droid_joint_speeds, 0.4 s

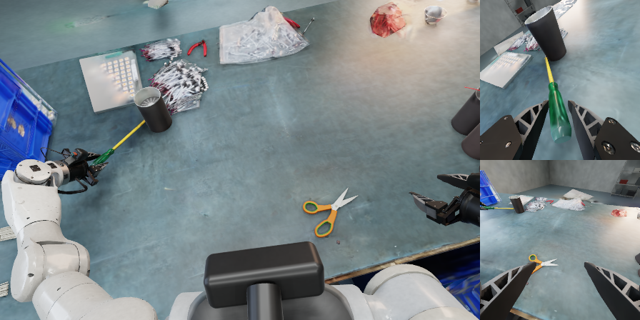R joints -131 -62 166 -130 19 50 77, 254 -401 283, 75 32 -59, 39 -92 0, 82. L joints -142 42 122 -28 -3 -11 -60, 577 487 96, 62 -36 -70, -72 -61 -33, 32. Camera 1 4 914, 53 1 -85, -10 -99 -8

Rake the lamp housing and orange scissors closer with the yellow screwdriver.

[0.00, 0.00, 0.00, 0.00, 0.00, 0.00, 0.00, 0.00, -0.12, 0.09, 0.06, 0.01, -0.03, 0.16, -0.37, 1.00]
